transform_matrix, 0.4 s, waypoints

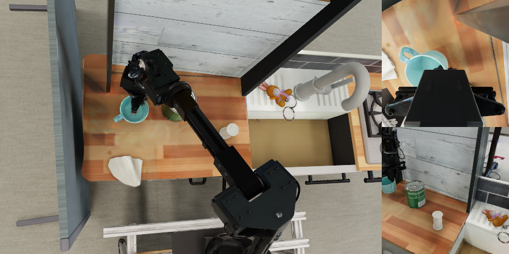R 319 218 77, -8 3 -100, 97 -24 -8, 5. Camera 126 266 710, 21 -24 -95, 4 -97 26
matrix: 0.244 0.967 -0.078 0.319 0.970 -0.243 0.030 0.218 0.010 -0.083 -0.996 0.077; gripper: 0.005

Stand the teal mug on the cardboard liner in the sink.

matrix: 0.332 0.941 -0.072 0.302 0.943 -0.329 0.039 0.193 0.013 -0.080 -0.997 0.106; gripper: 0.000
